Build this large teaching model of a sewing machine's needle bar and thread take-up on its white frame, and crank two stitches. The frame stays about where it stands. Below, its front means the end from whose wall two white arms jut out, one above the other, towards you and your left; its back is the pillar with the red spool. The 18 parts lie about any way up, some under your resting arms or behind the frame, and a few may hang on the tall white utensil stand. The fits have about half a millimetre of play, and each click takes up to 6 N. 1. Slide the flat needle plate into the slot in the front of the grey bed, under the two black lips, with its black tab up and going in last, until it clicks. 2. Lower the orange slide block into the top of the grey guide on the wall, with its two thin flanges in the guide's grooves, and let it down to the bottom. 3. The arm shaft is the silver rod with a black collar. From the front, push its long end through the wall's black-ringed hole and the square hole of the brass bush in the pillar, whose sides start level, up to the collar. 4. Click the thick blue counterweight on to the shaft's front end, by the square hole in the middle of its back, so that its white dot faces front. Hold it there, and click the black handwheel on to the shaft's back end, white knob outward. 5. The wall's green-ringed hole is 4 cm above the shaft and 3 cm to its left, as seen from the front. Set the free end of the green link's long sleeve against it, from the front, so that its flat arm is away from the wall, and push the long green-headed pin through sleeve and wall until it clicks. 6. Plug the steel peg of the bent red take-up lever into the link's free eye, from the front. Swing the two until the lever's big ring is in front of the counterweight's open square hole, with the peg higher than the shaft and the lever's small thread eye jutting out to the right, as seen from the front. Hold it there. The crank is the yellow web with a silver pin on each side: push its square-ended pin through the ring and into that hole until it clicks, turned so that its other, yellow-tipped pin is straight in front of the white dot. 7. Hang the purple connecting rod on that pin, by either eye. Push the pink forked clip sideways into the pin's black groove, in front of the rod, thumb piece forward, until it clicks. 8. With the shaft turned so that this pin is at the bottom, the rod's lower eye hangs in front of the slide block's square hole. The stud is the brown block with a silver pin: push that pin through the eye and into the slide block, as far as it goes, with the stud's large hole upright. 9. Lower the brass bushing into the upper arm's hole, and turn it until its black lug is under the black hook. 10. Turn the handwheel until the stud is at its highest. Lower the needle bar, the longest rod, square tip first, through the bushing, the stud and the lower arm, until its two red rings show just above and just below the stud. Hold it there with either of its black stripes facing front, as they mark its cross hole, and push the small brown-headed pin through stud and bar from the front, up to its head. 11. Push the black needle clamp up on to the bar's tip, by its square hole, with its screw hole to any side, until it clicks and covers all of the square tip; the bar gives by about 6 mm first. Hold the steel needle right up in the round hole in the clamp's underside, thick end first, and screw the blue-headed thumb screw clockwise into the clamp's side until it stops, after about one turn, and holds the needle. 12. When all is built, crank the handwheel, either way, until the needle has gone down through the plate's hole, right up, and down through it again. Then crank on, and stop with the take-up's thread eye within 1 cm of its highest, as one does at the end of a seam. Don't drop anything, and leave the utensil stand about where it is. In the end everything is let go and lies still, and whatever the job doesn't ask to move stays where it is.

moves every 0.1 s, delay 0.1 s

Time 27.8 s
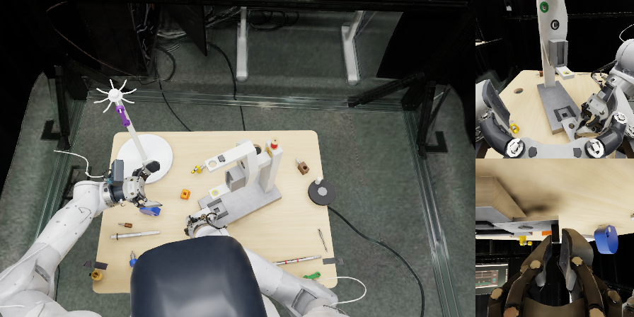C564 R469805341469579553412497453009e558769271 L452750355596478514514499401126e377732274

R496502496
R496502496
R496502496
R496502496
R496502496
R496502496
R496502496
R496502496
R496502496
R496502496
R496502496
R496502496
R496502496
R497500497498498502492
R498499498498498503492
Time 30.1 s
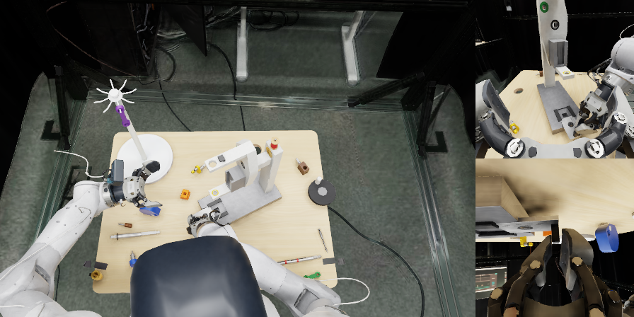C564 R470804342466580550413494451009e560768271 L452750355596478514514499401126e377732274

R502500501
R502500501
R502500502
R502500501
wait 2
R505500503
R509500505
R514500508
R518501510
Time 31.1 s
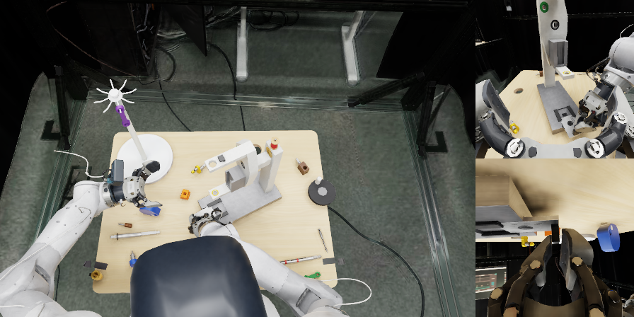C564 R472804342464579549414493449009e561768270 L452750355596478514514499401126e377732274

R521501513
R519502513502503498492
R520503514502504498492
R520503515502504498492
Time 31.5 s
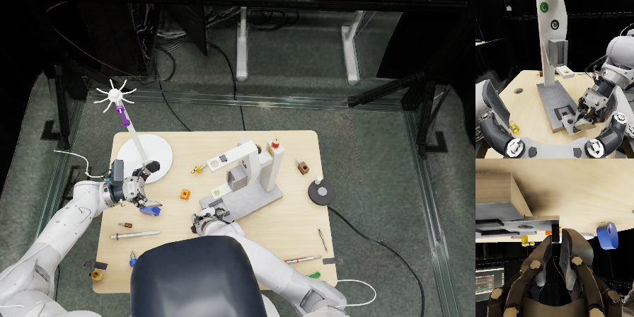C564 R473804342462579548415491448009e564768270 L452750355596478514514499401126e377732274

R522503516501504497492
R522503517501504497492
R522503517502504497492
R522503516502504498492
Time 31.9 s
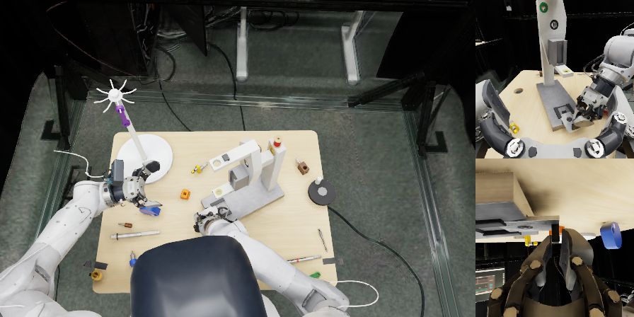C564 R476804343463579548415491448009e565767270 L452750355596478514514499401126e377732274

R520502515502504498492
R507501506
R503500503
R502500503
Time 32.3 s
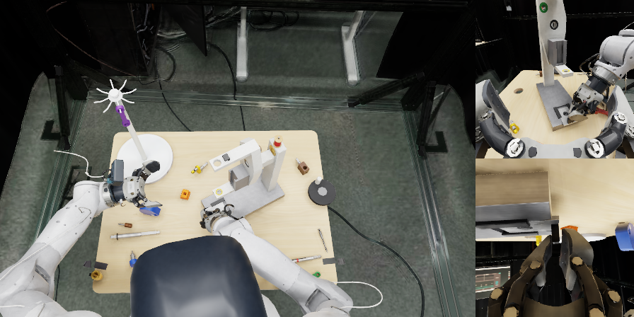C564 R481804347466579551413494451009e567767270 L452750355596478514514499401126e377732274

R502500503
R502500503
R502500503
R502500503
R502500503
R502500503
R502500503
R502500503
R502500503
R502500503
R502500502
R502500502
R503500501
R503500500500499500492
R503500499
R501500497
R500501497501499501492
R499501498502499501492
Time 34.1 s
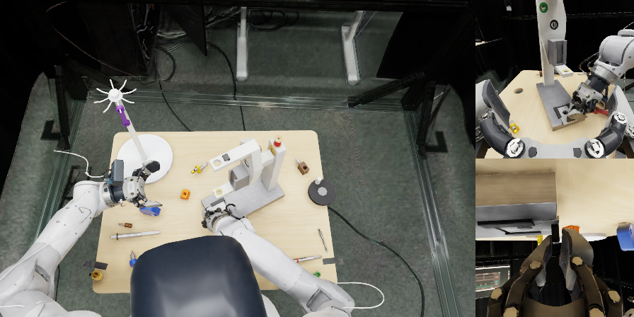C564 R482804347465578551414494450009e568767269 L452750355596478514514499401126e377732274

R499501498
R499501498499500499492
R499501498498500499492
R499501498497499499492
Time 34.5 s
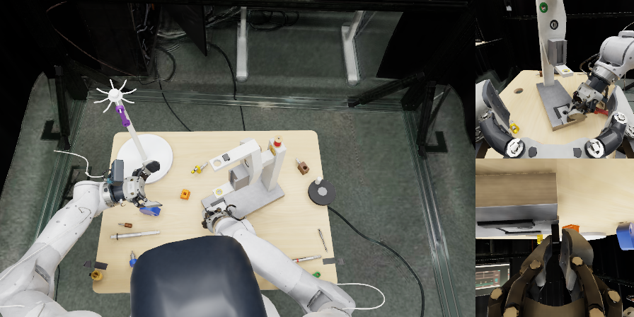C564 R482804347465578552414495450009e568767269 L452750355596478514514499401126e377732274

R499500498497499499492
R499500498497500498492
R499500497499500499492
R499500497
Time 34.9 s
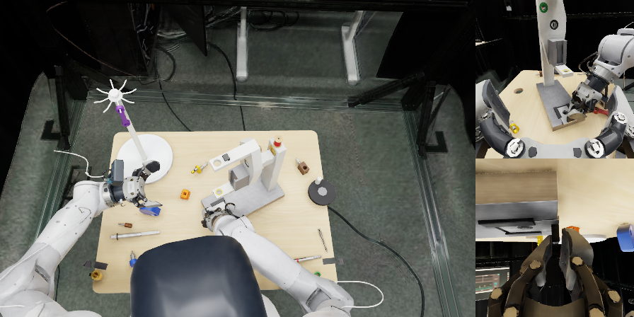C564 R482804347466580549414495450009e567767270 L452750355596478514514499401126e377732274

R500500497501499501492
R500501498
R501501498
R501501499
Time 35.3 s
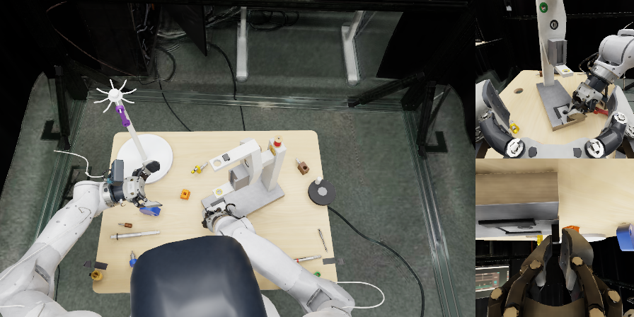C564 R482804347466579550414495449009e568767270 L452750355596478514514499401126e377732274

R502501500
R503501500
R503501500
R503501500
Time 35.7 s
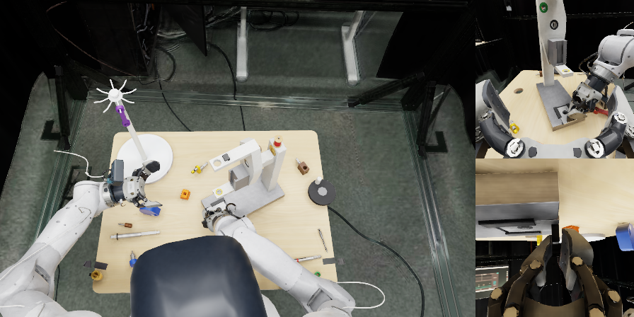C564 R482804347465579550414494449009e568767270 L452750355596478514514499401126e377732274

R503501500
R503501500
R503501500
R503501500
R503501500
R503501500
R503501500
R503501500
R503501500
R503501500
R503501500
R505501501
R507501503
R509501504
R508501504
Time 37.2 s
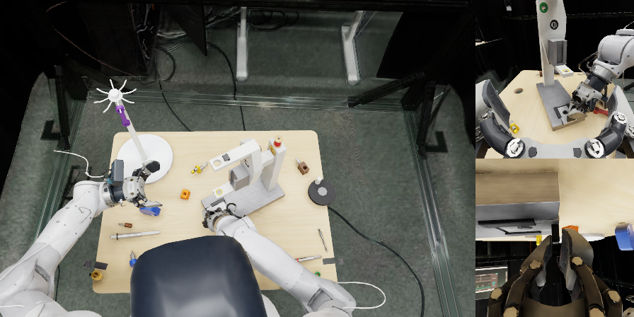C564 R482804347464579549415493448009e569766270 L452750355596478514514499401126e377732274

R508501504
R507501504
R507501504
R506501503
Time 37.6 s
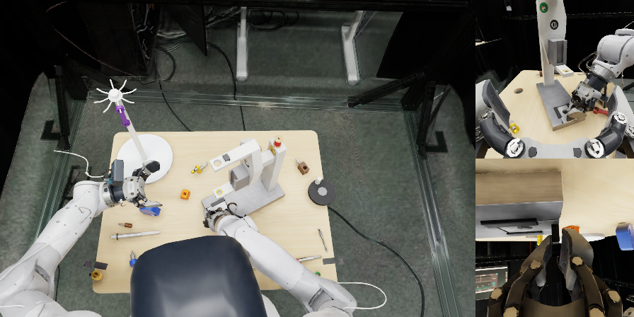C564 R483804348464579549414494449009e569766270 L452750355596478514514499401126e377732274

R504501502
R504501502
R504501501
R504501502
R504501502
R504501502
R504501502
R504501502
R504501502
R504501502
R502501501
R500500500500500500492
R500500500500500500514
R500501500500500500512
R500500500500500500509
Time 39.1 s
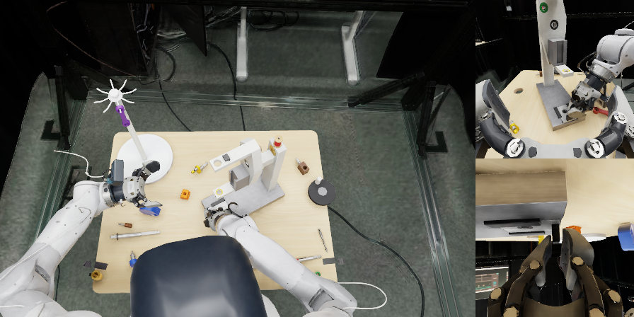C564 R484805348465579550414494449018e569766270 L452750355596478514514499401126e377732274

hold
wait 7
R502496497 L501502500499499502500
R504492494 L501505501498497505500
R507485491 L502508501496495508500
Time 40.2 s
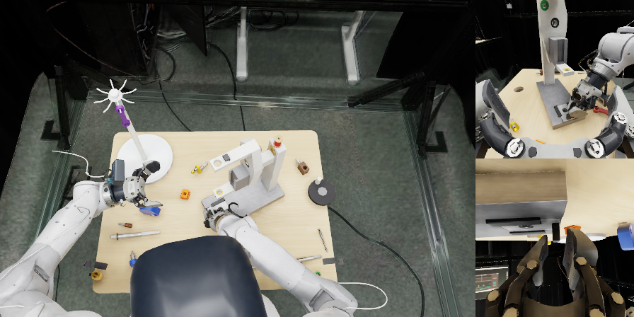C564 R484803347465579549415494449019e570766270 L453751355597480516516499401126e376731274

R509480488 L502510500494494510500e483481493
R519484502507503496500 L502510498494494511500e482476493
R528490517514505492500 L503512497494495513500
R538491522520506488500 L505510498494494513493
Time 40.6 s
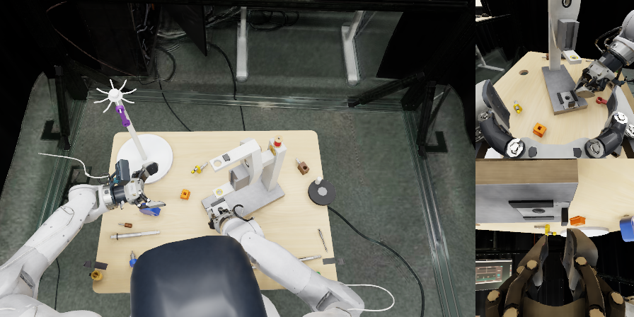C564 R492797348472576558412504452019e576764268 L453756356596499527527494404126e370724270

R543488523524508485500 L504509498493493513493
R544482517525507483500 L504508497493492514489
R543478511524506481500 L504508498493491515492
R542472506524506480500e514497485 L505507498493492514482
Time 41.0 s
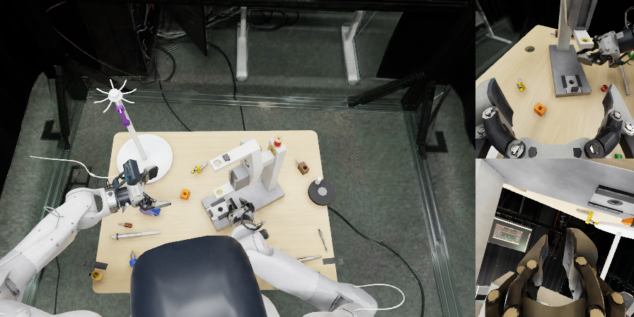C564 R511788356496553585414541471019e583762265 L453761357589522539542491410114e365718266

R540469503523505480500e512499481 L505508497493492514485
R537466496521504479500 L504508498492491514484
R535462494521504478500 L505507498492490513492
R528460490521503477500 L505506499493490513489
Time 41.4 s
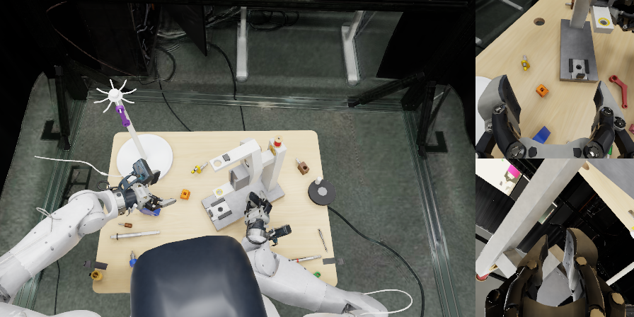C564 R526774357513524596428569493019e588760260 L454765357578542546554491417096e363714265

R525461487520502475500e511497476 L505507498493491513493
R520461485518502474500e510498473 L505507499492491513483
R520463483517503474500 L506507499492490512486
R514464483517502474500 L507506499492489512486
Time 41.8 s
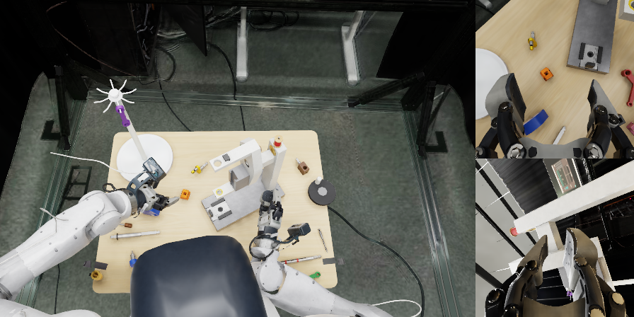C564 R535755351519489598458589519019e593758253 L454769357559562551568495427080e364714268

R509466482516501472500e516489483 L506507499492489512493
R504470482514501471500e515488481 L507507500492490511485
R504473482513501471500 L506509501491489510488
R500478484512501471500 L505510502491488509476
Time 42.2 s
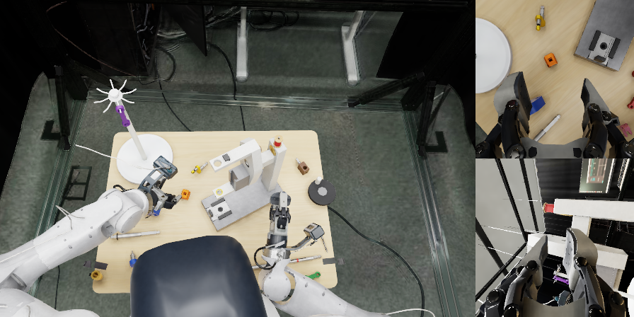C564 R538741344510460591497592540019e600753248 L455773356538577551581500441063e370717276

R498482485511501470500e518479491 L504511503490488509482
R496488487510500469500e518478491 L505515504488489508482
R497492489509501469500 L505517506488488507491
R497498491508501468500 L503521508488489505495
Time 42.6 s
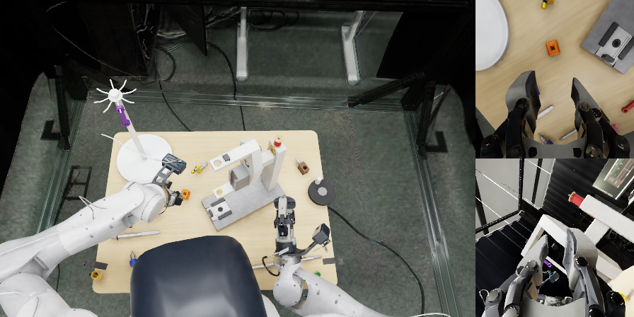C564 R535733337487446583540574554019e608742245 L456780357517590541591502458036e380721287

R497502492507501468500 L503525509487491503500
R499509495506501468500 L501526509489492502500
R500513497506501468500 L502524508492494501500
R504519500505502467500 L501522506494496501500
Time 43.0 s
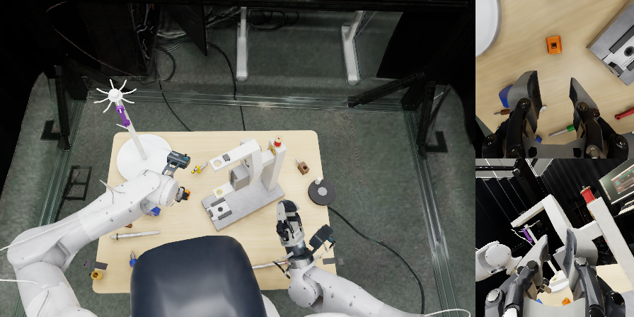C564 R534735334466449579566547559019e615730246 L457788360510595529594500467036e388723294

R507522501504502467500 L501520505495497501500
R509526501503502467500 L501519503497499501500
R511528501503502468500 L501519503498499501500
R508518501501501481500 L501513501
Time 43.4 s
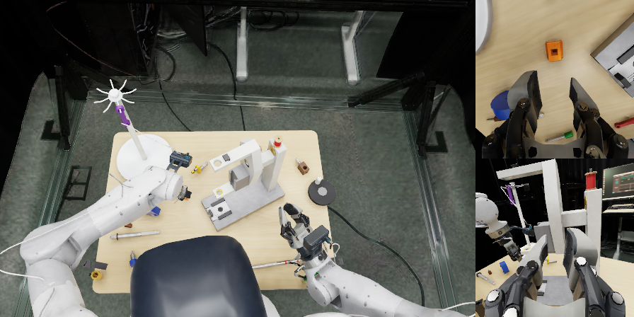C564 R537745334446468578582504558019e619716248 L457796363508597525596500471036e393726296

R503507500499500494500 L500505499
L500501499
hold
hold
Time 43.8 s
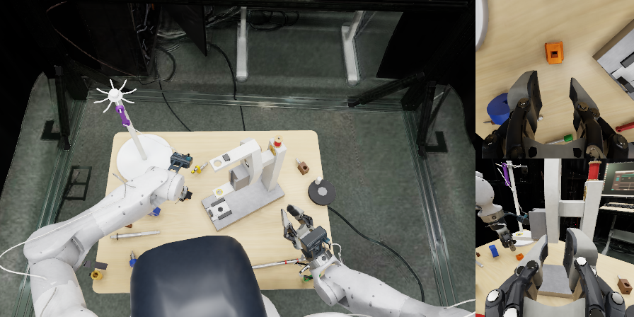C564 R537747334445471578582500558019e620713249 L457798363508597524596500471036e394727296

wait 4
L501504501
L501508503500498500500
L502515504500495500500
L502518504500494500500
L502514502499496500500
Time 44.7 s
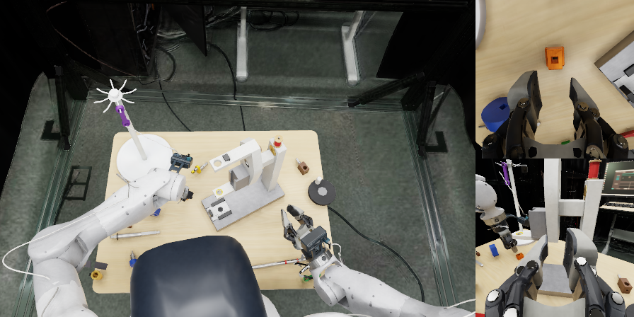C564 R537747334445471578582500558019e620712249 L458802364506597525597500476036e396728297

L501511502
L501510503
L501510502
L500506501
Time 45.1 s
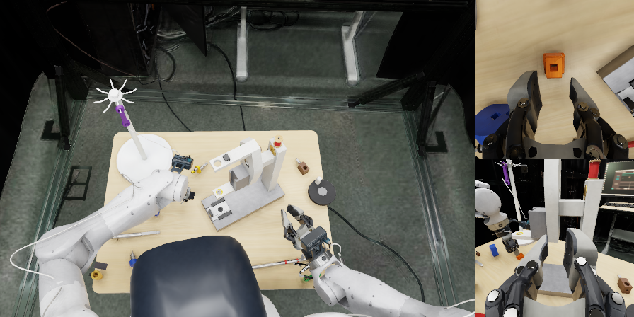C564 R537747334445471578582500558019e620712249 L458807365506597524597500478036e399730297

L500504501
L501505501
L501506501
L500506501
